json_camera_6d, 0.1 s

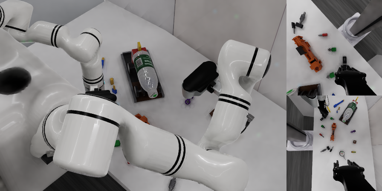R 191 111 1011, 0 54 84, 69 -61 39, 46. L -138 81 1252, 1 65 76, -100 7 -5, 15. Camera 1012, 0 -66 -75
{"right": {"position": [0.191, 0.111, 1.011], "rotation": [-0.725, -0.581, 0.370, 0.689, -0.611, 0.390], "gripper": 0.046}, "left": {"position": [-0.138, 0.081, 1.252], "rotation": [0.085, 0.753, -0.652, -0.996, 0.070, -0.050], "gripper": 0.015}}

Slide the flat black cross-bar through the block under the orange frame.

{"right": {"position": [0.155, 0.094, 1.023], "rotation": [-0.761, -0.607, 0.229, 0.640, -0.646, 0.416], "gripper": 0.041}, "left": {"position": [-0.134, 0.066, 1.233], "rotation": [0.107, 0.744, -0.659, -0.994, 0.095, -0.055], "gripper": 0.000}}
